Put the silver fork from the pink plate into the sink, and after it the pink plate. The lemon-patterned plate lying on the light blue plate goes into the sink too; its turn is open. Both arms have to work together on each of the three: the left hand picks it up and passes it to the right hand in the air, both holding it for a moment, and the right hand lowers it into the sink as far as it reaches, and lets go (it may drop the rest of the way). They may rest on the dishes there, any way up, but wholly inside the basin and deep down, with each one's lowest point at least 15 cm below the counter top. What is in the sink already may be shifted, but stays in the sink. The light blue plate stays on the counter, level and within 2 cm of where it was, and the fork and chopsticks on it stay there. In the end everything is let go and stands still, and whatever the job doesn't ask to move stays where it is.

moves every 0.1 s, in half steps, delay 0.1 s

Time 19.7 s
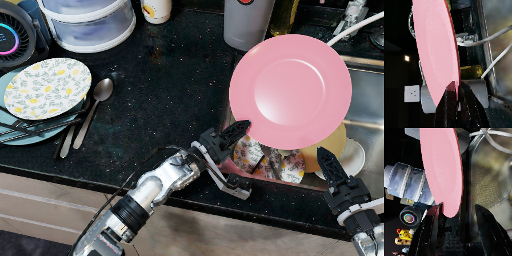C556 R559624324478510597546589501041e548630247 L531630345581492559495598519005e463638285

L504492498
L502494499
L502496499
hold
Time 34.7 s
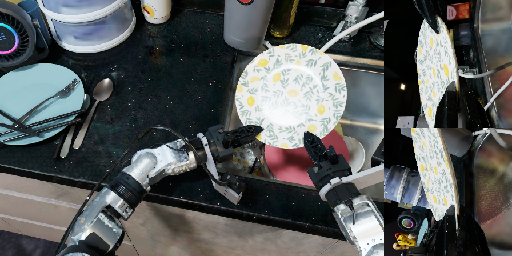C556 R554623334479512597546589499005e546626252 L536628339594495533501599513004e463630292

hold
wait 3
L500502500501500502537
L500502500501500502537
L500500500500500500527
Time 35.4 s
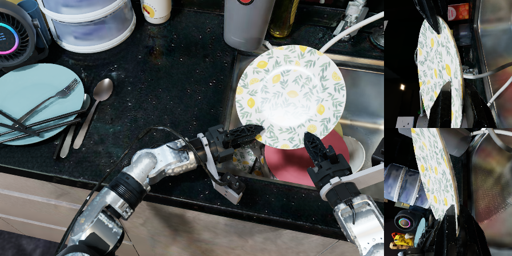C556 R555624334480514597548588497005e546626252 L537628339595495532501599513023e463630292

R498494501 L500500500500500500508
R496494502
R496494502
R497494499
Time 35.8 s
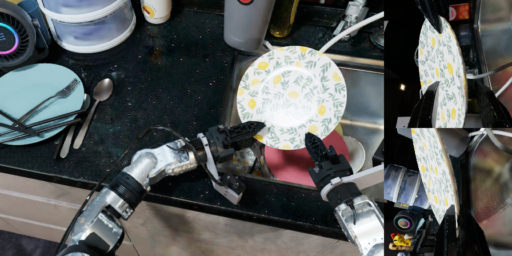C556 R555624334480514597548588497005e546626252 L537628339595495532501599513040e463630291

R507496496497506499496 L478500493
R517500493495514494496 L457500486
R540502486489526488496 L436498477
R556504482484536482496 L426492471
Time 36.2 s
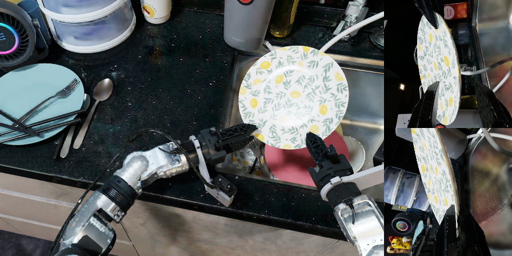C556 R556624333484516597549587493005e545627253 L531629337594496533499599513040e459631290

R566502479480542479496 L436490472
R568506478480542479496 L452486478
R569510477477544478496 L474488489
R569510477477544478496 L488494495
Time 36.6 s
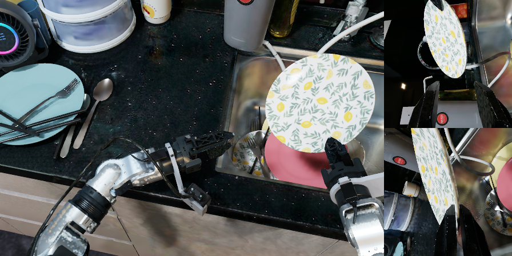C556 R566624330509527596555579473005e542628253 L521628333595495532500599513040e449632286

R567508476476544476496 L496500500
R563504478478542475496 L496502502
R558510481478536475496 L496504502
R553520486476532476496 L495504503
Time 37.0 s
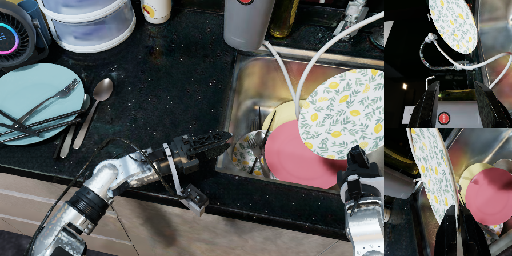C556 R578626326535536586554568450005e541628253 L521627333595495532501599514040e448632286

R542538494473522478496 L496504502
R536552499471516479496 L498504501
R525570509467506479496
R516582517467498479496
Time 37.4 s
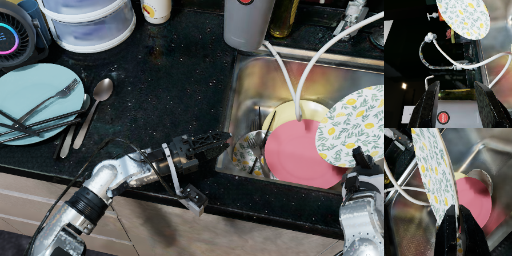C556 R584633325548544576554554435005e542627254 L520628333595495532501599513040e448632285

R512584519468494483496
R508580516471492484496
R508560511477494487496
R510548506480496488496
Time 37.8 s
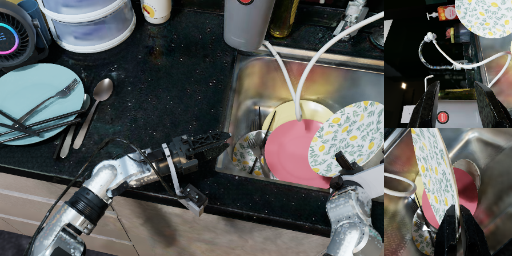C556 R584647329547553570560539430005e544624255 L520628333595495532501599513040e448632285

R510524502488498490496
R511510499494500492496
R510496497498502492496
R512492498498502492496
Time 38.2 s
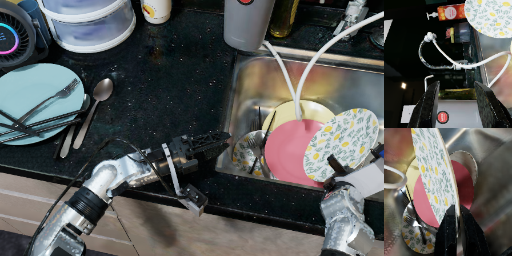C556 R584652330546556568563534430005e545621256 L520628333595495532501599513040e448632285

R512490498498502492496
R510492497498502492496
R508494498
R506494499
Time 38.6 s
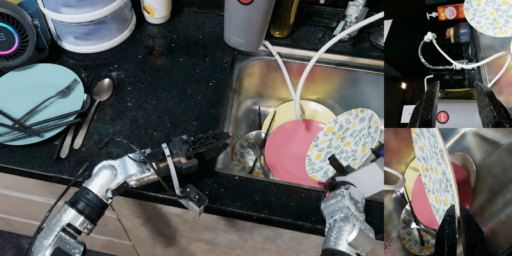C556 R585652330548556568563532429005e545621256 L520628333595495532501599513040e448632285

hold
hold
hold
hold
R500500500500500500540
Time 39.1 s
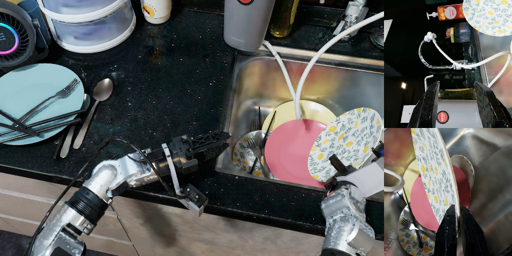C556 R585651330549555568563531429005e545621256 L520628333595495532501599513040e448632285

R500500500500500500540
R499502498500500500540
R499506498498500501520
R499506498498500501507
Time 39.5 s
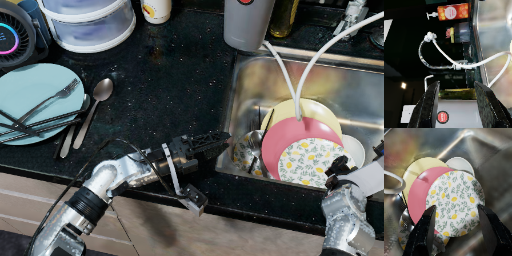C556 R586650330550554568563532429050e545621256 L520628333595495532501599513040e448632285

R496510497
R499506498
R497504499
R495490494
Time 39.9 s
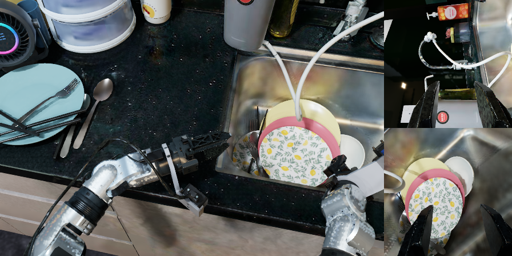C556 R585651330550554568563531429054e545621256 L520628333595495532501599513040e448632285

R494476488
R488450481
R482430478
R479426477
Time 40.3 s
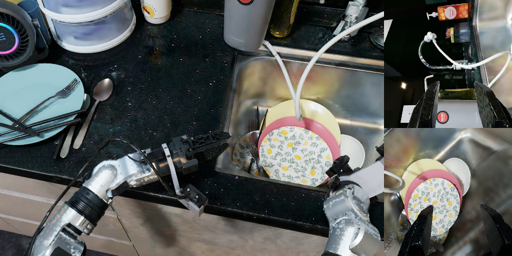C556 R585646327551555567563529428054e544623255 L520628333595495532501599513040e448632285

R481436476
R484454482
R486464487
R491478496
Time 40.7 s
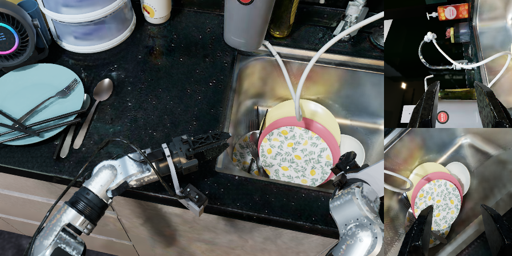C556 R583635323551554567563529428054e543624255 L520628333595495532501599513040e448632285

R494490501
R493498504
R495498503
R495498503
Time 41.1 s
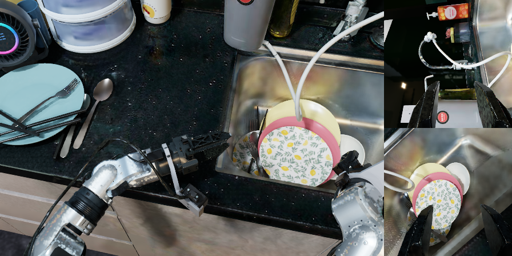C556 R582634322551554567563530428054e543624256 L520628333595495532501599513040e448632285

R495498503
R496498502
R496498502
hold
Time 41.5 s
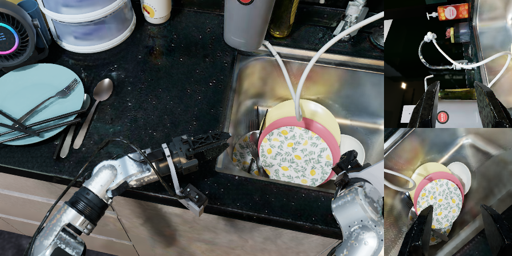C556 R582634323550555567563530428054e543624256 L520628333595495532501599513040e448632285

hold
hold
hold
hold
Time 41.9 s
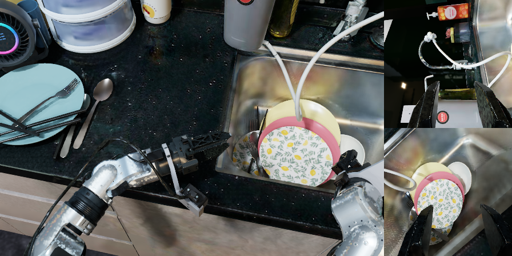C556 R582633323550554567563531429054e543624256 L520628333595495532501599513040e448632285

hold
hold
hold
hold
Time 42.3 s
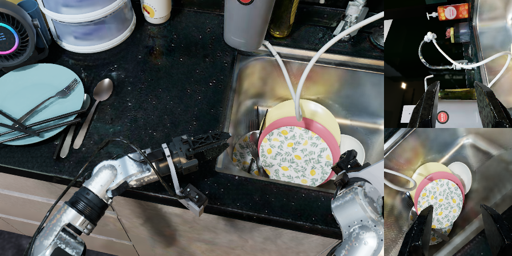C556 R582633323550554567563531429054e543624256 L520628333595495532501599513040e448632285

hold
hold
hold
hold
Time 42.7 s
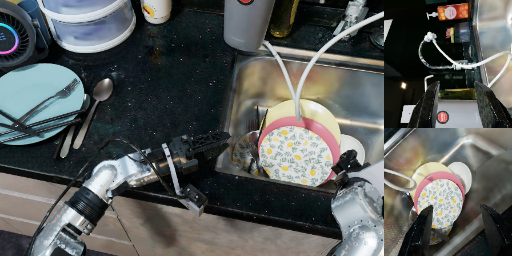C556 R582633323550554567563531429054e543624256 L520628333595495532501599513040e448632285

done
